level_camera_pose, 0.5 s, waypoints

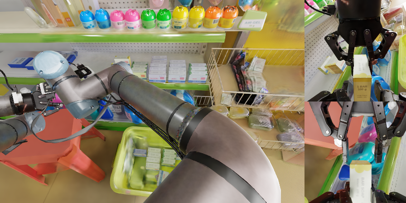R -364 462 453, -28 85 46, -29 -53 80, 34. L -422 453 428, 72 41 56, 27 58 -77, 48. Camera 1093, -4 76 65, 100 5 0
R409616363472585546471447580034 L395613357572541556527558423048

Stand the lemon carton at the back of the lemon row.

R408616363472584546471447580000 L399616361571542557528557423048
